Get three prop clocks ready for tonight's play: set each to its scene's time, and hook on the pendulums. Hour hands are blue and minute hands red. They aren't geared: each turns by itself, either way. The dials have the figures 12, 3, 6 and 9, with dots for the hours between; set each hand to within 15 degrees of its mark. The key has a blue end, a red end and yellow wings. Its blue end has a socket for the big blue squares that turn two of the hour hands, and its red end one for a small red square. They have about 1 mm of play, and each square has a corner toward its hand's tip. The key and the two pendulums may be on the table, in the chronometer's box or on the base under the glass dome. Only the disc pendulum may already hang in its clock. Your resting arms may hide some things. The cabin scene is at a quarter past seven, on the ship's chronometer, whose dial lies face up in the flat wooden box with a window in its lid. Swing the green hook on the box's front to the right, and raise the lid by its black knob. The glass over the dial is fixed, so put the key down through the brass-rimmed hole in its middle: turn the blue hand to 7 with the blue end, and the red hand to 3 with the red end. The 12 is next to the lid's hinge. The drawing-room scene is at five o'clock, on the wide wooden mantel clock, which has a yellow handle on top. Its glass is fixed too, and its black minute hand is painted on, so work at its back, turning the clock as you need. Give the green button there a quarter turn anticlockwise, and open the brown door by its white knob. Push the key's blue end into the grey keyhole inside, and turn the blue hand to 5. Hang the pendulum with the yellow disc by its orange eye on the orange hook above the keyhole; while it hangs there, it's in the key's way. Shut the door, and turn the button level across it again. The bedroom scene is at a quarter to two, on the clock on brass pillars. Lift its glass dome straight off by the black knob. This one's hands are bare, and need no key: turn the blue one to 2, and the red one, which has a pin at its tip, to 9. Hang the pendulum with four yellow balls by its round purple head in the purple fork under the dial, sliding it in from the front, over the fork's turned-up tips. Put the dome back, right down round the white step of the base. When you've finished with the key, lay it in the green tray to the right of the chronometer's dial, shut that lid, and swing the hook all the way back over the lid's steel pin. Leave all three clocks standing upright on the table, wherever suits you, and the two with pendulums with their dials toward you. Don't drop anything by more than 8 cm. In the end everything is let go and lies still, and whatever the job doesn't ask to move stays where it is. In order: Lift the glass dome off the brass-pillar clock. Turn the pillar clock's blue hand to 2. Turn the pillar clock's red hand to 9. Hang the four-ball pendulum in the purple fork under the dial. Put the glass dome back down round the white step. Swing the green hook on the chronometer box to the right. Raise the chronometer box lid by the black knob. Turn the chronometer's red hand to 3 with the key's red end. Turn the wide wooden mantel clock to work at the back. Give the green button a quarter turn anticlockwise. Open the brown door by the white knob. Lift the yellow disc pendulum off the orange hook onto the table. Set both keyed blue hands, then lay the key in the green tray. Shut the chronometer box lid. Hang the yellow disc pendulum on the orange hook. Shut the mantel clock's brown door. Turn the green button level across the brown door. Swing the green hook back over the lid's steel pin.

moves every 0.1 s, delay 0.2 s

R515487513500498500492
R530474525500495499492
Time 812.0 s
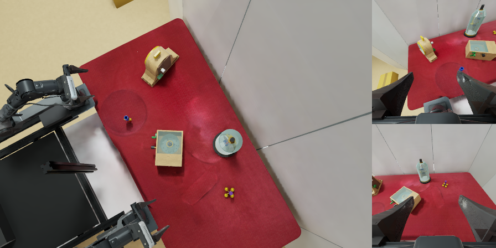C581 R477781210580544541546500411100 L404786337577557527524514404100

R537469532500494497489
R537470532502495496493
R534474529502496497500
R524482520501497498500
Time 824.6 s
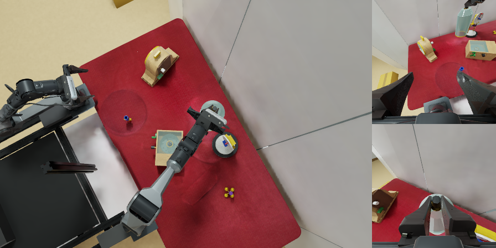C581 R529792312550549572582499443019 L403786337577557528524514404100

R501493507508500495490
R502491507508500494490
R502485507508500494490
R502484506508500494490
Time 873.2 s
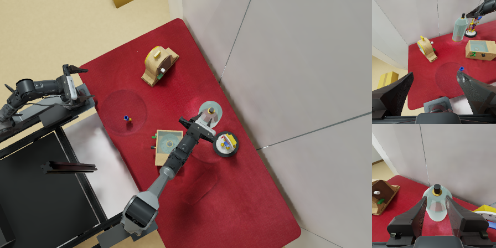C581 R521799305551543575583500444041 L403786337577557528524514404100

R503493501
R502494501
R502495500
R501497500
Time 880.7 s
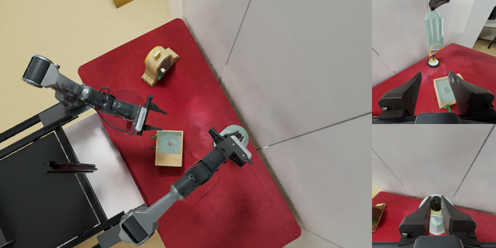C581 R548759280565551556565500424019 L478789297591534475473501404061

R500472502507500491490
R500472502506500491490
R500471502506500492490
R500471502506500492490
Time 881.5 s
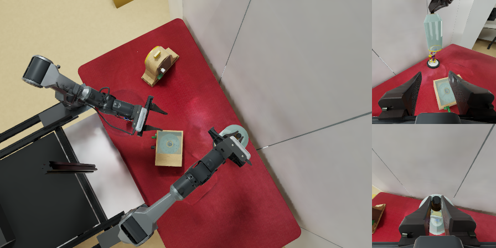C581 R548758280567548557565500424019 L478788296591534475473501404061

R500486501503500496490
R501492500
R501496500
hold
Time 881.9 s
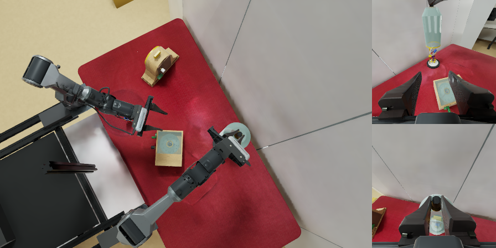C581 R547753281569543559565500424019 L478788296591534475473501404061

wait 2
R502503498
R503507497
R504510498501501500490
R503513499
R502517499
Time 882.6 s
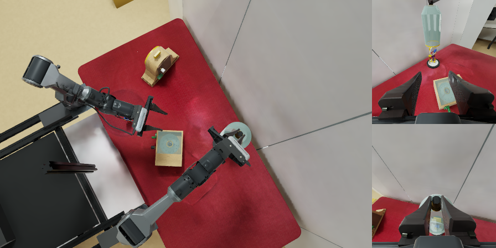C581 R548752281569541559565499424019 L478788296591534475473501404061

R502519499
R502521498
R502522498
R502523499
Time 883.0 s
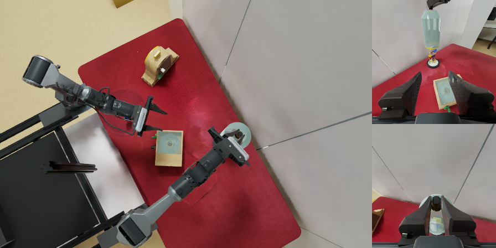C581 R548756281570541559565499424019 L478788296591534475473501404061

R502525500
R502524500499501501490
R502524500
R502524500
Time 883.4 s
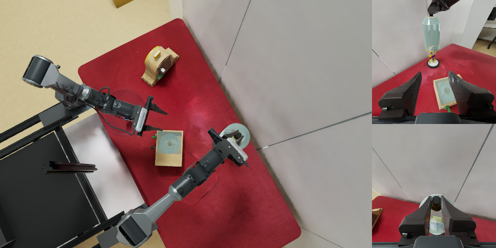C581 R548762281570540559565500424019 L478788296591534475473501404061

R503525499
R503529499
R502532500
R502533500
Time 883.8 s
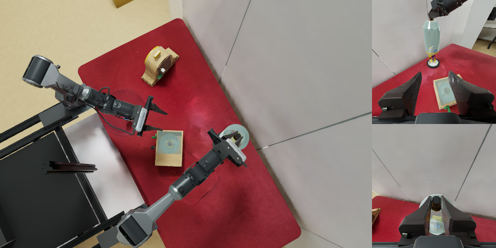C581 R548766281570540559564500423019 L478788296591534475473501404061

R503534500
R503533499
R503533499
R503532498
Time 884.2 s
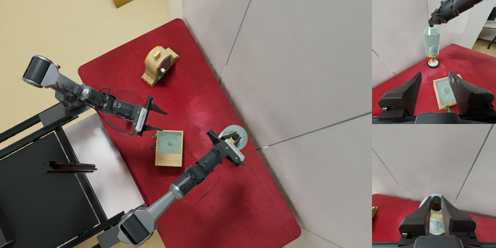C581 R548773281570540559565499424019 L478788296591534475473501404061

R502532498
R502533498
R502532498
R502526498
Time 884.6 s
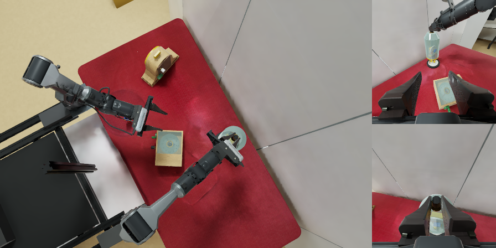C581 R549781281570540559565499424019 L478788296591534475473501404061

R502524498
R501522498
R501521498
R501521498
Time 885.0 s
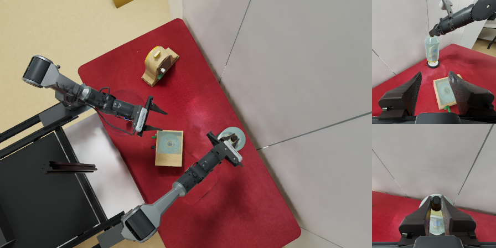C581 R549786281570540559565500424019 L478788296591534475473501404061

R501521497498502502490
R501521497
R501522496
R500520497499501502490
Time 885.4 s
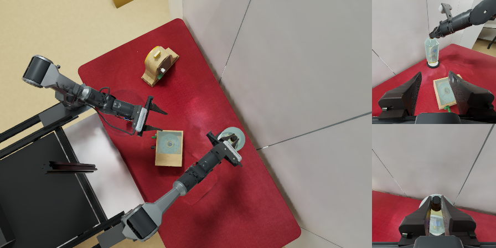C581 R549788281571540559564499423019 L478788296591534475473501404061

R500517497
R499514498
R500512498
R500512498
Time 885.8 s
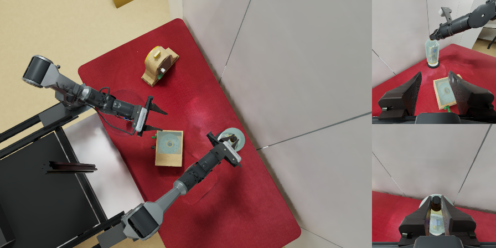C581 R549790281571539558564500423019 L478788296591534475473501404061

R499513497
R499511498
R500508498
R500503499
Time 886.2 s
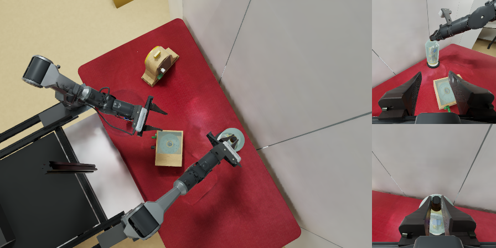C581 R549793281570541558564500423019 L478788296591534475473501404061

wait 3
R500501500
R499503501
R499504502
R499505503
R499506502
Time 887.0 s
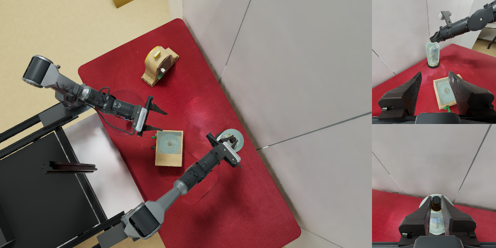C581 R549794281570541558564499423019 L478788296591534475473501404061

R500506501
R500505501
R500505501
R501505500
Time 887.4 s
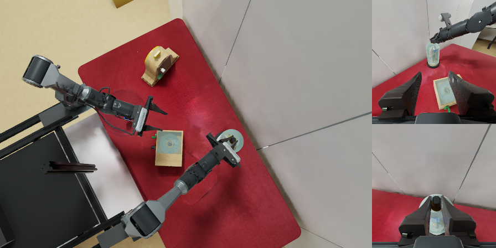C581 R549796280571541557563499423019 L478788296591534475473501404061

R501506500
R500507500
R500508501
R500505501
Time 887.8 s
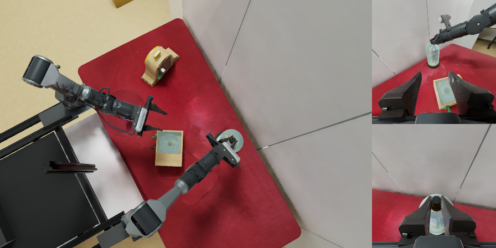C581 R549797281571541558563500423019 L478788296591534475473501404061

R500505501
R500505500
R500505500
R500505501
R500505501
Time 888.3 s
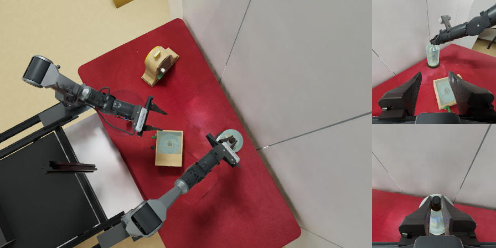C581 R549797281571541558563500423019 L478788296591534475473501404061

R500505500
R500504500
R500504500
R500504500
R500504500
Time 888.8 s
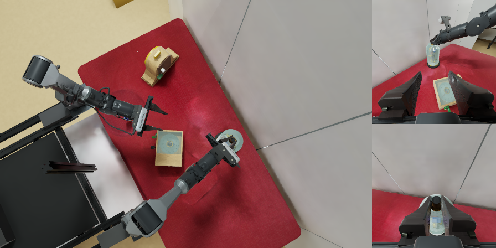C581 R549797281571540558563500423019 L478788296591534475473501404061

R500504500
R500504500
R499504500
R499503500
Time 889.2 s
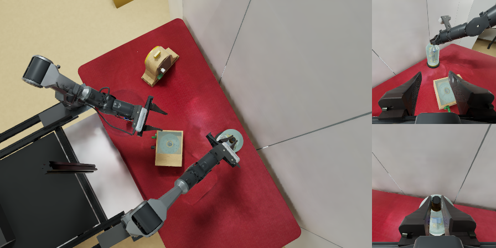C581 R549797281571540558563500423019 L478788296591534475473501404061

R499503500
R499503499
R499503499
R499503500
R500503499
R500503499
R499503500
R500503500
R500503500
R499502500
R499503500500500501524 L499511506499498507494
R500502500500500500524 L498522512499495515494
R499502499500500501518 L495530512497495522492
L492532510496496525494
R490488492501500499500 L488533505495497525492
R481478485 L486533501494498524494
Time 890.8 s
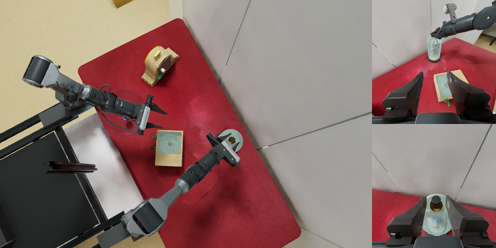C581 R549799281571540558564500423041 L477794299585547477476496403052

R482479486 L489525499495499517500
R479481481500501501500 L488524497495500517495
R476484475499501503500 L487526496495501518495
R478489476499501504500 L488523496496501515500
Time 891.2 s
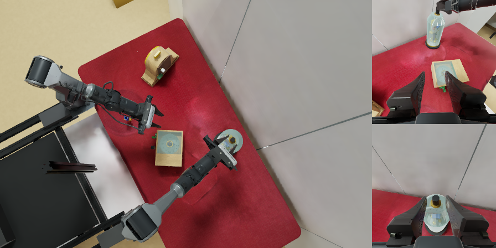C581 R545792277572538559564499423041 L473803299571566475481485403043

R479490473499503505500 L487521494495502515495
R477490469497503506500 L487519492494501515500
R474490466496503506500 L486519491493502516500
R472492464497504507500 L485518490492502516495
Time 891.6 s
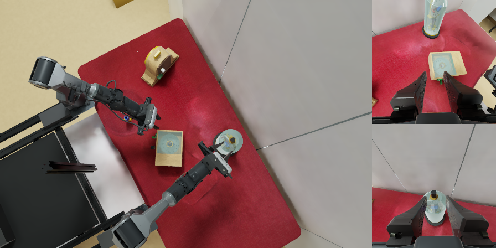C581 R539787269571541557562499422041 L469810298559575471482477404037

R470494464497504507500 L484516489492503516495
R469497464497504508500 L484514488492503515500
R468499465497504508500 L484514487491503515500
R466501465496504508500 L484515487491503515500
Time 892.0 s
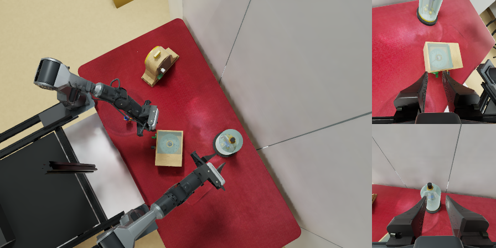C581 R530782258571547553559500420041 L465814295545581463485467407032

R466503465496504507500 L485514487491503515500
R466505465496504507500 L488524489493502516495
R465508466497504508500 L490534491495501517495
R465509467497503508500 L491542492497501517500
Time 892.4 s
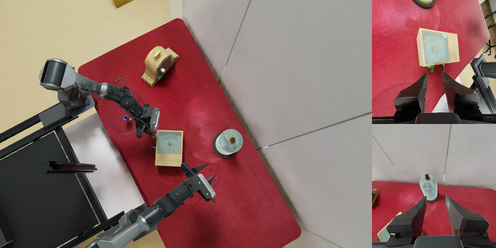C581 R522781248570552549556501417041 L462819292533584456488458410031

R463511468497503508500 L493529495498501512500
R462513470497503508500 L496513497498500506500
R464514473497503507500 L498502498498500503500
R474513480498503506500 L498500498
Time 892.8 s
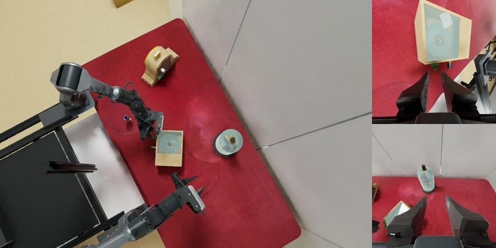C581 R511781237569557544553501415041 L460830290520587454494455411027

R478513483498503506500 L498500498
R481513485498502505500 L497501498
R481512485498502505500 L498501499
R483512487499502505500
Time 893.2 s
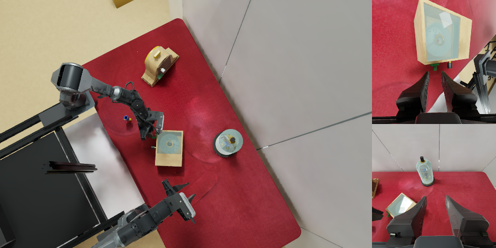C581 R503784231567562541551502414041 L460830290519587454494454411027

R485511490499501504500
R487510492499501504500
R488509494499500504500
R488508494500501503500
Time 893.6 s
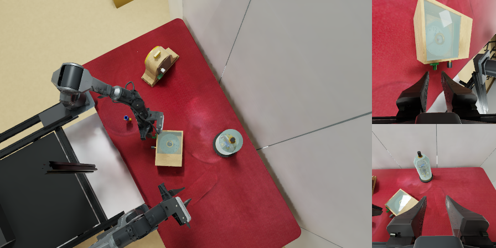C581 R499786227567564539549501413041 L459830290518586453495453412027

R488509494500501503500
R488509495500501504500
R491508496500501504500
R493507498
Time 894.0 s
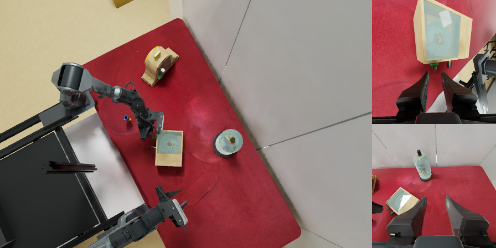C581 R497786225567564538549502413041 L459830290518586453495453412027

R495506499
R495505499
R496505499
R496505499
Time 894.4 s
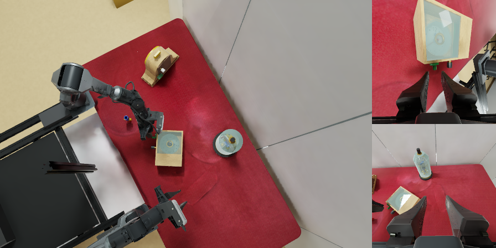C581 R496786225566565538548502412041 L459830290518586453495453412027

R496504499
R497503499
R499502500
hold
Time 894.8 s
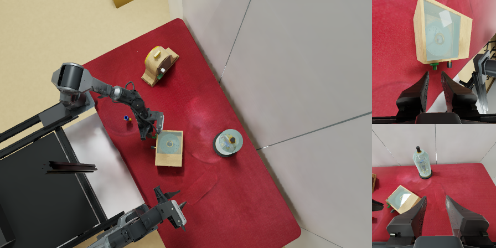C581 R495787224565566538548502412041 L459830290518586453495453412027

hold
hold
hold
L500506496
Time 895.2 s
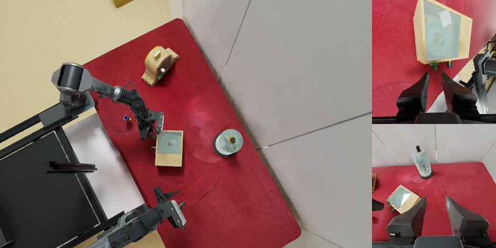C581 R495788224565566538548503412041 L459830290518586453495453412027

L501510493
L502512492
L502509493
L503507495
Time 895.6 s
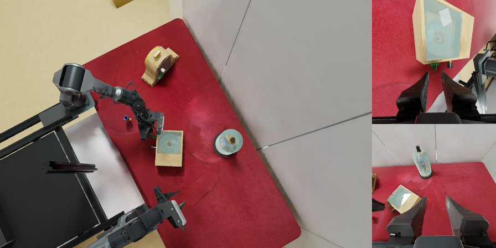C581 R495788224565566538548503412041 L459832289517586452495452412027

L503507495
L503507496
L503507495
L504508495
